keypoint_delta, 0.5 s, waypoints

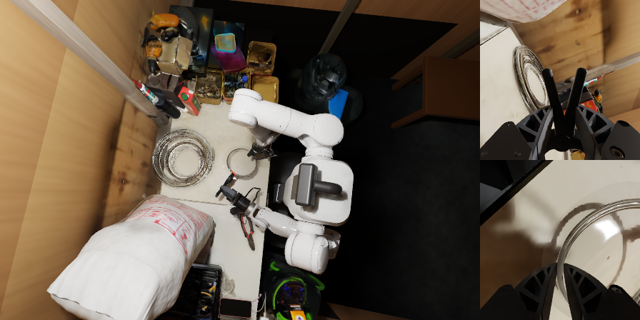R 73 1319 241, -19 95 -26, -74 -32 -60, 8. L -95 1244 48, -81 1 58, 20 -94 29, 30. Camera 1360, 0 99 15, 100 0 0

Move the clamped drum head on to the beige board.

R500500500494497495506503505 L511506517494527491505471508
